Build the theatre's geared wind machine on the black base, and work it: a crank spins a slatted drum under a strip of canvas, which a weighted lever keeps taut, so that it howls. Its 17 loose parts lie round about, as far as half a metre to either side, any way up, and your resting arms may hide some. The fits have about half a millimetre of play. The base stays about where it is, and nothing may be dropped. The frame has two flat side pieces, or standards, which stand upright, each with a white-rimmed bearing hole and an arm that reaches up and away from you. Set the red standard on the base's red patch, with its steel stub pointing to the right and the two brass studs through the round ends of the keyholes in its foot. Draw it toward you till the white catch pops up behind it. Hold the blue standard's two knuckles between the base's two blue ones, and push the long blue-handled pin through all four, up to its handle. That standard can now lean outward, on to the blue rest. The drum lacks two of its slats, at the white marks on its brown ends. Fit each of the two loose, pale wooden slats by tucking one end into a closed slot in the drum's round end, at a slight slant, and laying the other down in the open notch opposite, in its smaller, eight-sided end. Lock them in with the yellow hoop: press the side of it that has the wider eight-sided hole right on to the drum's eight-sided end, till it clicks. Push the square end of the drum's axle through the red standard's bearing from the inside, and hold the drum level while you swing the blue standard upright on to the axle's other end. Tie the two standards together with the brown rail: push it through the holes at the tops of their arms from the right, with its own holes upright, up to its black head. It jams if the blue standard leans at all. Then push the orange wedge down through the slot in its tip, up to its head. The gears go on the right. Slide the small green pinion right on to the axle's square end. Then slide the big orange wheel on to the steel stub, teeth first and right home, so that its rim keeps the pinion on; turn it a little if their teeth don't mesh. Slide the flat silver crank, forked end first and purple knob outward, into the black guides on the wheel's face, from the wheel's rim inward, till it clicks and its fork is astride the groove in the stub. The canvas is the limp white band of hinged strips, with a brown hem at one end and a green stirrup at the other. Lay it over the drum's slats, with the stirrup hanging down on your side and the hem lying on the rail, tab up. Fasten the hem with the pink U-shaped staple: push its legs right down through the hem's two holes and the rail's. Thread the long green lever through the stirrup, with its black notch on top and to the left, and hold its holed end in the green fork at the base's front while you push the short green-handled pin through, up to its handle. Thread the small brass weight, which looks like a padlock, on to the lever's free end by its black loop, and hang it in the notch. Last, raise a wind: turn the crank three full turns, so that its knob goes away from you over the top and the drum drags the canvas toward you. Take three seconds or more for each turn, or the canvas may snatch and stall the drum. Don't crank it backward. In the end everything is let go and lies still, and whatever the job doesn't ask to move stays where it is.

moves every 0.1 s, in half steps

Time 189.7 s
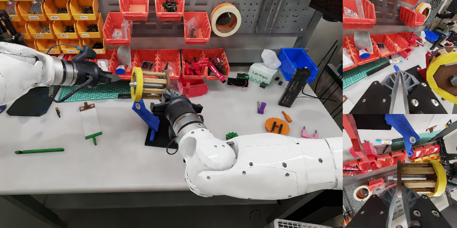C548 R499603369472515595407472477009e590564280 L456614391561555557577477441000e427543276

R502522504501516486493 L505544528492490501500
R500540504500518484492 L502558524492488501500
R498552502500518484492 L504570520490488501500
R494532499501510490492 L505544510494494501500
R494542499499512488492 L509542507496494500500
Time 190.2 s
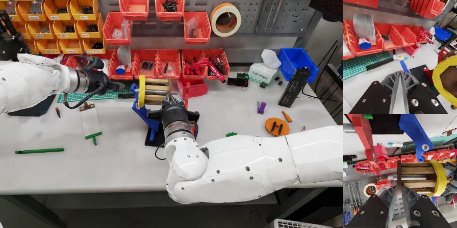C548 R500612370489517598402483492009e576562285 L456627396555559559582473450000e429548282

R502550502499518486492 L511548509496490500500
R494556499496516484492 L514558501492492501500
R492536497497508490492 L510534501494496501500
R494530499499508492492 L514518495e496502498
R502530500499510492492 L517510490e493494493
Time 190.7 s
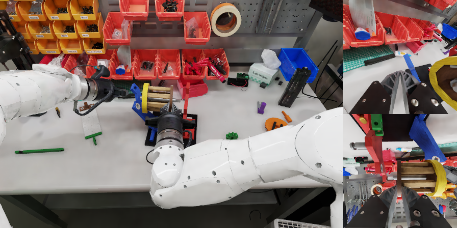C548 R501621370503519598400493504009e563563288 L459636396552562559585472455000e430550284

R498532498497508492492e450496501 L519508488500498500500
R498526498499506494492e453492497 L515506490
R496512500501504494492 L515504490
R498514500499506494492 L511504493498498498500
R500516502499506494492 L511506493
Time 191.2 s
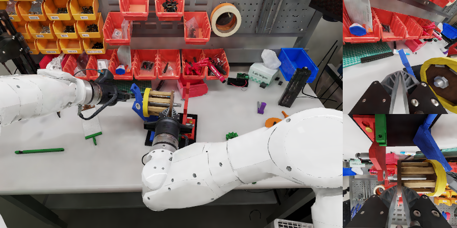C548 R501626370510520598401497510009e554563288 L461638394551563559585471457000e430548283

R500520500499504494492e463496496 L511504493
R502518500500504496492e463492494 L512504495
R496502500 L508500497
R496498500 L506500499
hold
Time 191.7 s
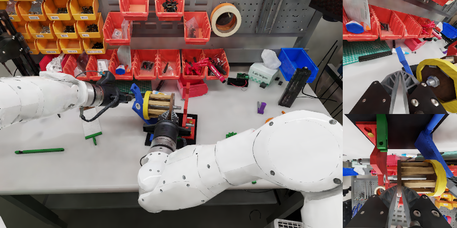C548 R501629370512520597401499512009e549563287 L463639393551563559585471457000e430548283

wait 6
R506498501
R512498501
R514498501502500502492
R510498501
R510500501e495488494
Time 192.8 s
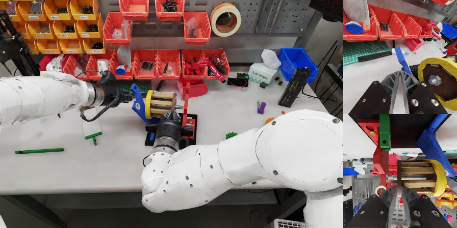C548 R503629370512519597401498513009e550562287 L463639393551563559585471457000e430548283

R510500501e493486493
R506498499
R510500497
R514500497
R514500499
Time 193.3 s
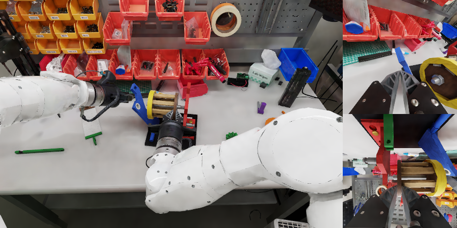C548 R505628370511519598401498512009e550560286 L463639393551563559585471457000e430548283

R516502500
R518502500
R520502500
R518502500
R516502498
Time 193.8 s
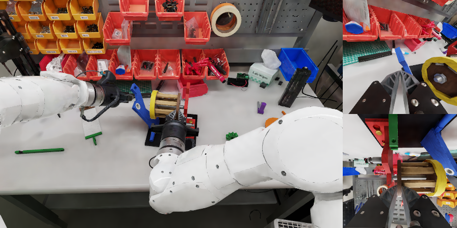C548 R507628370512519598401498512009e551559286 L463639393551563559585471457000e430548283

R520502500e501490494
R518502500e501490494
R500500500500500500492
R500500500
hold
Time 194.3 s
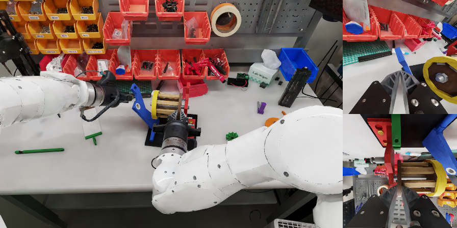C548 R508628370511519598401498512009e551558285 L463639393551563559585471457000e430548283

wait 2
R500502500500502500492
R496504498502502498492
R498506498
R498506498502500498492
R502502500498500500492
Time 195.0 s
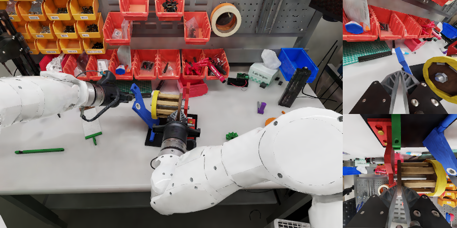C548 R508628370512518598401499513009e550558285 L463639393551563559585471457000e430548283

R502502500494500501492
hold
R504502500496500500492
R504502500500500498492
R504504498504502500492
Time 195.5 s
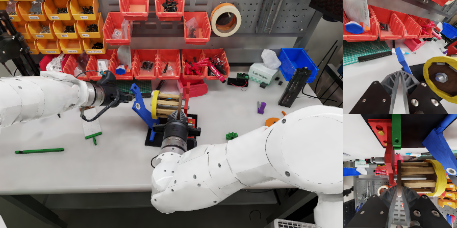C548 R508628370512519597401498513009e552558285 L463639393551563559585471457000e430548283

R506504497
R506504499
R510504499
R514504499498500498492
R516504500
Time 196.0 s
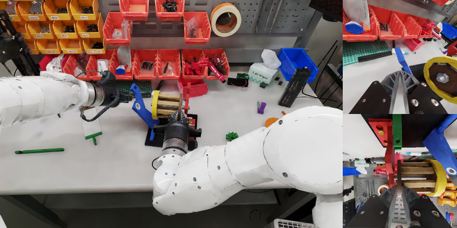C548 R509628369511518598401498512009e551558285 L463639393551563559585471457000e430548283

R500500500500500500492
hold
hold
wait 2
R502500500
R508502501
